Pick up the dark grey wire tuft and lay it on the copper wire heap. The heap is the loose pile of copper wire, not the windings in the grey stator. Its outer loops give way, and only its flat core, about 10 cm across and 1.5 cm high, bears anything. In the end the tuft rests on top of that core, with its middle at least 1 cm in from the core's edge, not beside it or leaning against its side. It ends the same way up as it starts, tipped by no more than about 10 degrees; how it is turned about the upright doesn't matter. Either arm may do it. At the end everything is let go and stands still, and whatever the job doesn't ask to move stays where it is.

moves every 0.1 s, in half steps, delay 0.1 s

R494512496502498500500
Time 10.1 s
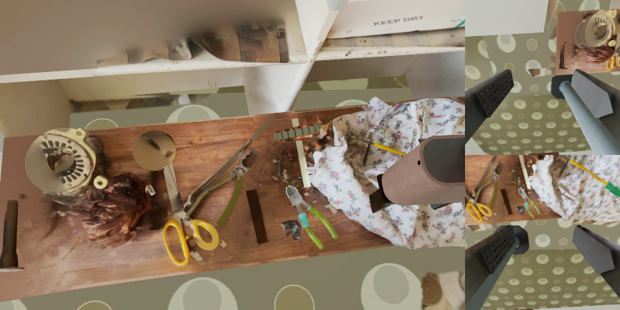C569 R579634282502600502600498507082e600601237 L381619279503600503600497509082e364589233

R485526489504498502500 L500504494
R471552482512494505500 L500504494
R462572477520490507500e575528431 L500502496
R454592471529484510492e759356465
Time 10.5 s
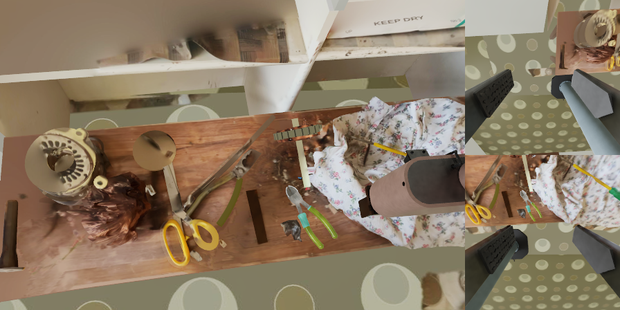C569 R575641281500599510600499509082e604603233 L381619279503600503600497509082e364589233

R458606467536476507492
R465632451539478511489e691246528
R471664432543478517491e619310521
R477676430541476517490e568404497
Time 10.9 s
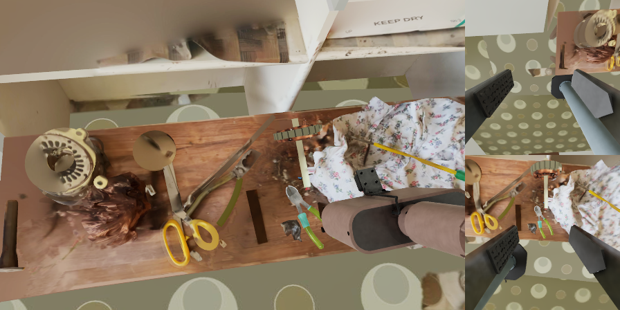C569 R563651285496595532598498520071e630587231 L381619279503600503600497509082e364589233

R473676434539470517492e530488476
R473632460525474510494e500534476
R478582492510486501500
R483544517
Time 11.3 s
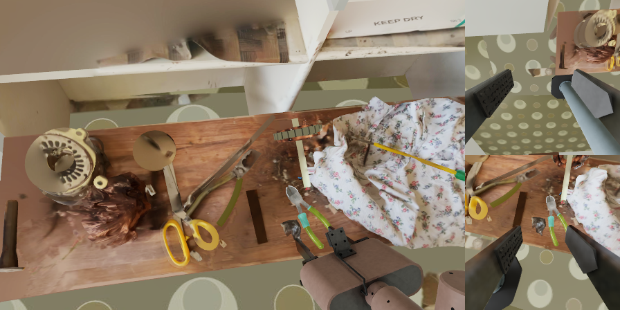C569 R558681277481583553594500534060e637581229 L381619279503600503600497509082e364589233

R491530509
R498514506
R496504502
hold
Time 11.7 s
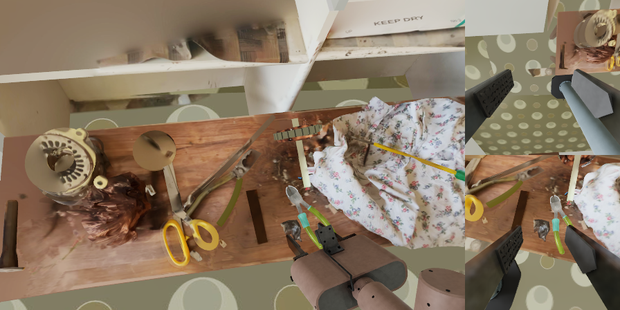C569 R556686279480582554593500536059e634584228 L381619279503600503600497509082e364589233

hold
hold
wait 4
R499508510500502500494
R497516518500504500494
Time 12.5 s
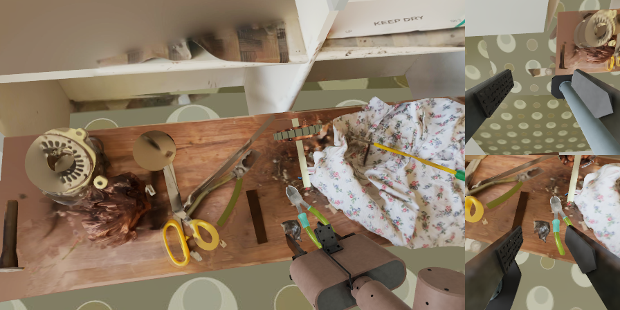C569 R556686280480582554594500535058e633585229 L381619279503600503600497509082e364589233

R494530526500506500489
R490540531500506500490
R490536525500504500495
R491528519
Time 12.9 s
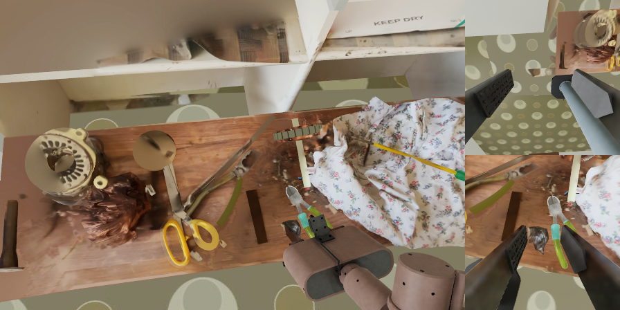C569 R555693286483582555595499531046e629589230 L381619279503600503600497509082e364589233

R493522514
R495516510
R498508506500500500466
R498502502500500500466
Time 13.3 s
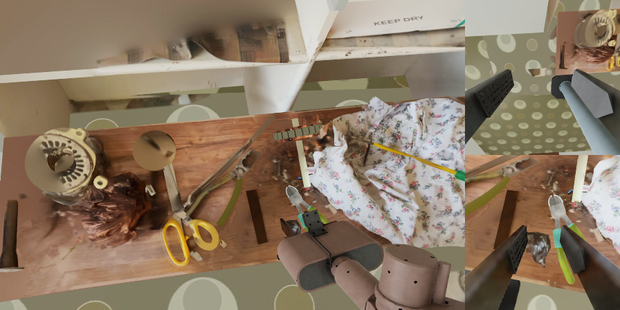C569 R554697288483582555595500530035e626591230 L381619279503600503600497509082e364589233

R498500500500500500488
R500500500500500500494
R500500500500500500494
R500500500500500500494
R500500500500500500504
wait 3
R500488500
R498476498
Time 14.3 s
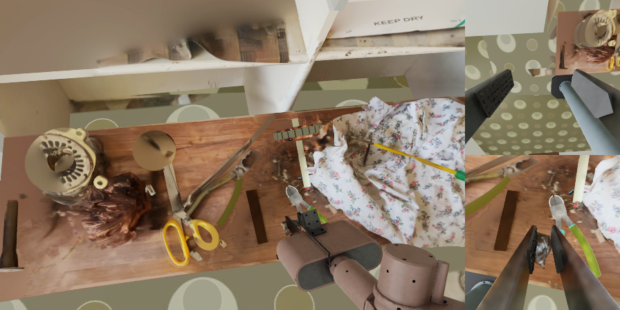C569 R553697288483582555595500531018e626591231 L381619279503600503600497509082e364589233

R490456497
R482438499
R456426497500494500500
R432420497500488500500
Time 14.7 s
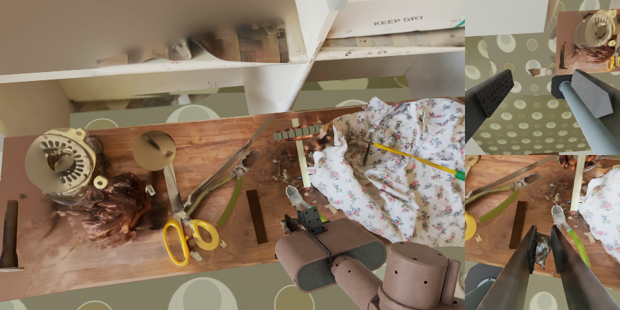C569 R550687288483582554595499531018e626587233 L381619279503600503600497509082e364589233

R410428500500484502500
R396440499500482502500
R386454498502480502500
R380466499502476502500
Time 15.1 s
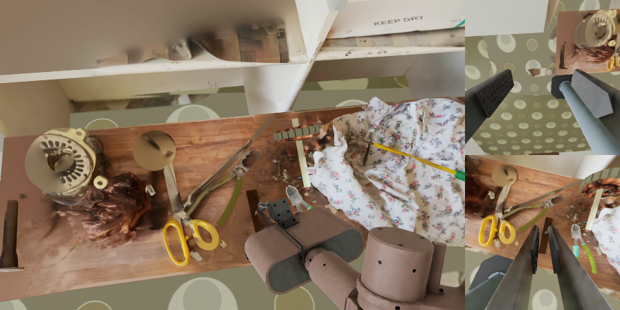C569 R531674287476582552591500542013e619584241 L381619279503600503600497509082e364589233

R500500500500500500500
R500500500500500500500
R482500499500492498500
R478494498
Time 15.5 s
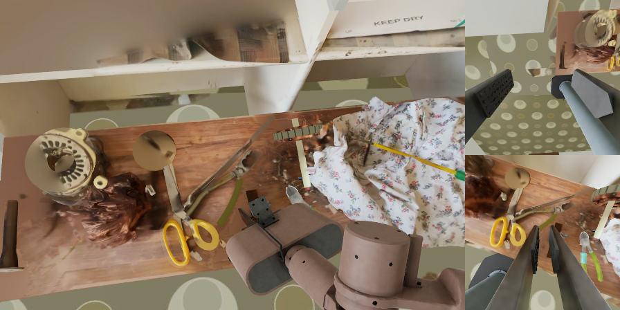C569 R524672287473582550588499548013e614584244 L381619279503600503600497509082e364589233

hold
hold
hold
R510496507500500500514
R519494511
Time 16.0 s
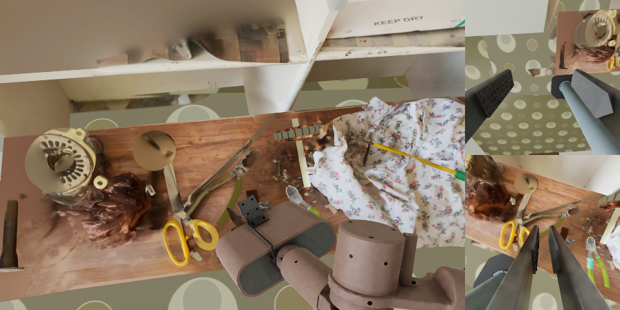C569 R522671287471582550587500549017e613583245 L381619279503600503600497509082e364589233

R540504523483500489512
R554514532465498479508
R550518536454500475529
R542528531448500470527
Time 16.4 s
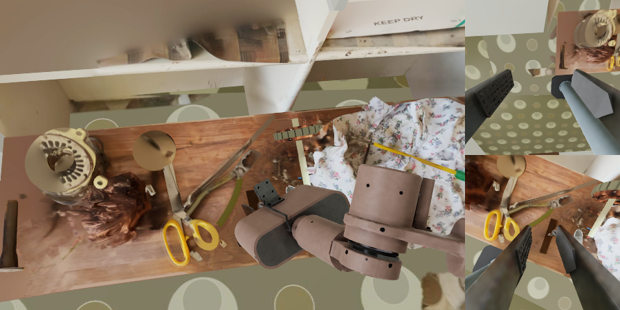C569 R532674291481592534586498552043e611575249 L381619279503600503600497509082e364589233

R528534524452502474511
R523538520457502479500
R513530511475502488500
R504520506492504495500
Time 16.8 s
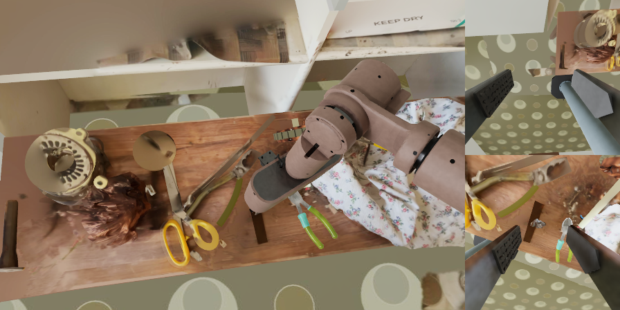C569 R540681297499600503585499553063e594573255 L381619279503600503600497509082e364589233

R502510502
hold
hold
hold
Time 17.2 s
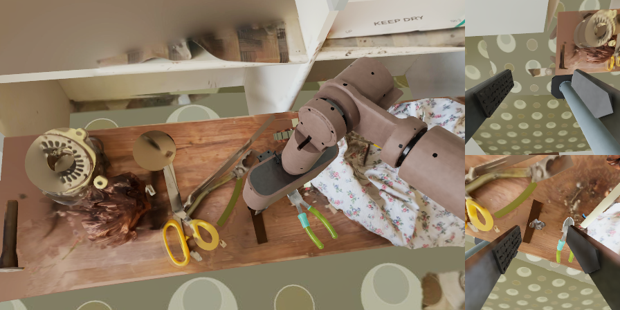C569 R540683297500600501585499552063e590574255 L381619279503600503600497509082e364589233

R498512498500498500491
R496524496500496500491
R494542496498496500480
R492554495498494500482
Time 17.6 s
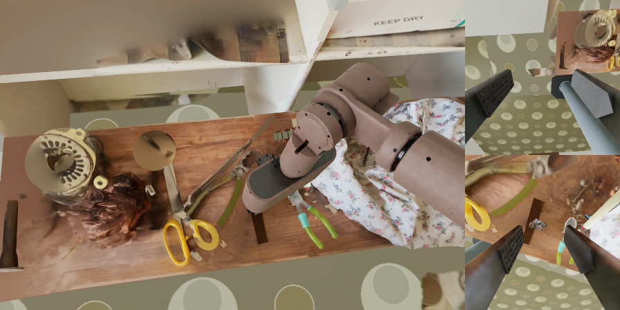C569 R540687297501600501584499554051e589576255 L381619279503600503600497509082e364589233

R492548493500496500493
R494536496
R498528498
R498524498
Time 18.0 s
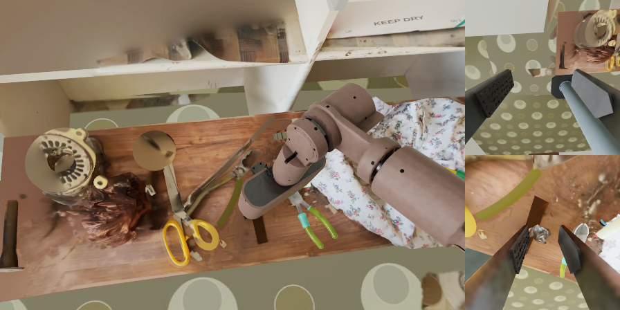C569 R539695296501600501583499556040e584581253 L381619279503600503600497509082e364589233

R498522498
R498520498
R498510500500500500472
R500502500500500500472
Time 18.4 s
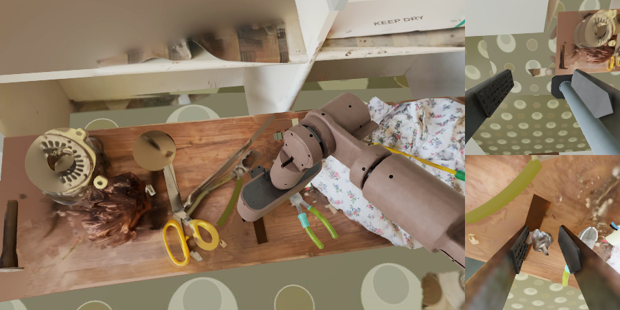C569 R539700296501600500583499556031e582583252 L381619279503600503600497509082e364589233

R500500500500500500489
hold
hold
hold
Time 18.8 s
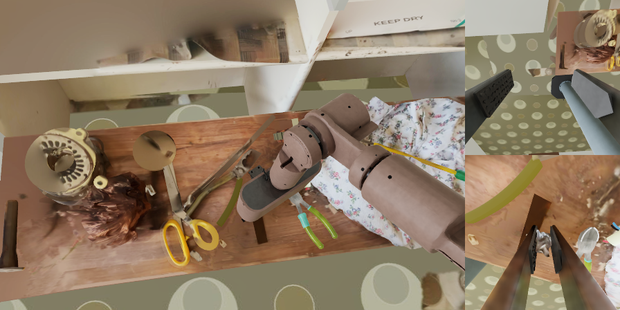C569 R539700296501600500583499556016e583583252 L381619279503600503600497509082e364589233

R500500500500500500506
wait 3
R500486500508502505500
R500474502514502507500
R508472503535506517500
R508470505556510526500
R518474499560506528500
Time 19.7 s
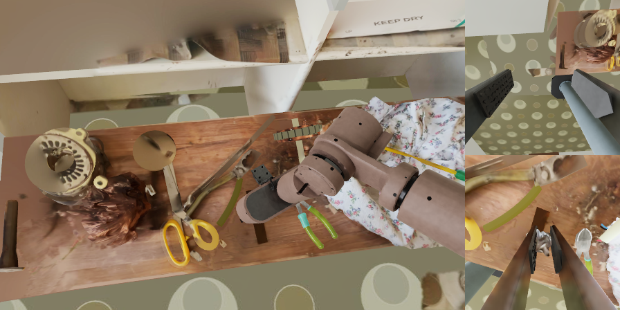C569 R537694298491597521587497549016e598582250 L381619279503600503600497509082e364589233

R522480498560508526500
R518486495560508526500
R521494491556508524500e563604374
R515500487535504515500e539578401
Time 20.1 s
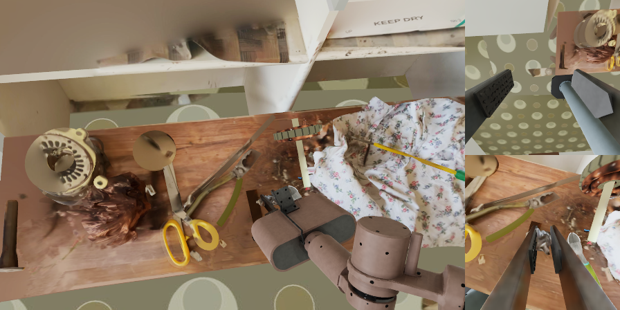C569 R540690298476575561591496541016e618590236 L381619279503600503600497509082e364589233

R513514485533506514500
R508510495529508514500
R507520486529504512500
R507518488525504512500
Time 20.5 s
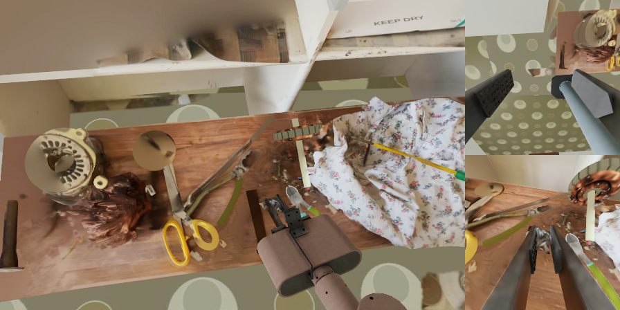C569 R542690298471554579593498535016e621607215 L381619279503600503600497509082e364589233

R505526484526504508500
R503532488529506514500
R499530490516502505500
R495524490
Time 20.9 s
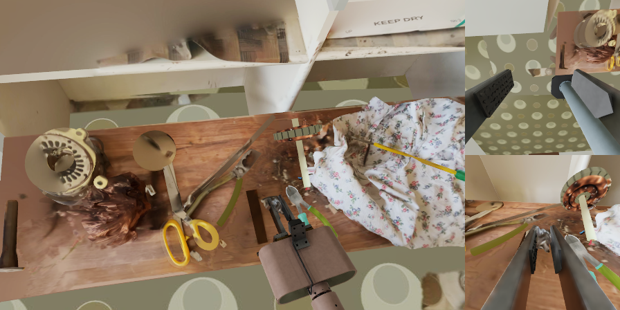C569 R543693298470535589595502531016e614617200 L381619279503600503600497509082e364589233

R498510500500500500529
R500504500500500500529
R500500500500500500510
hold
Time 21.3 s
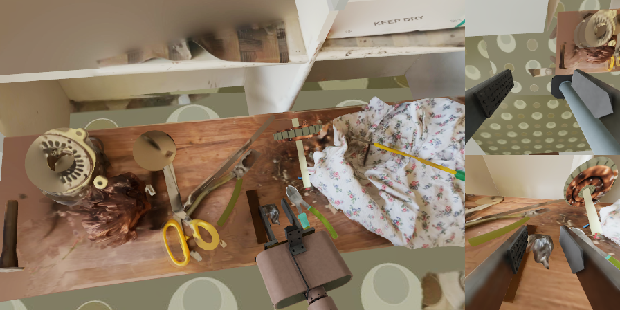C569 R542697296470535589595500532044e612619198 L381619279503600503600497509082e364589233

hold
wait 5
R503492490500500500505
R506484478500500500505
R515482483482502495510
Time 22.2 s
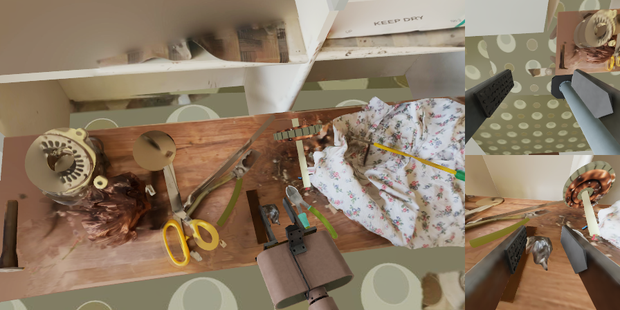C569 R543695295470534589595499532048e613618199 L381619279503600503600497509082e364589233

R509486481471500492508
R508476474455502491500
R510466477441502484500
R507456480429500481500e528382664
